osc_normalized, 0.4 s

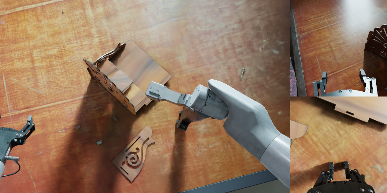R 349 -105 16, 10 16 -98, 85 -52 0, 23. L 371 326 234, 81 -19 -56, -26 -96 -4, 70. Camera 143 44 1075, 26 -5 -96, -17 -98 0

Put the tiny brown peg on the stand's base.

[-0.001, -0.001, -0.019, 0.000, 0.000, 0.000, 0.38, 0.000, 0.000, 0.000, 0.000, 0.000, 0.000, -1.00]
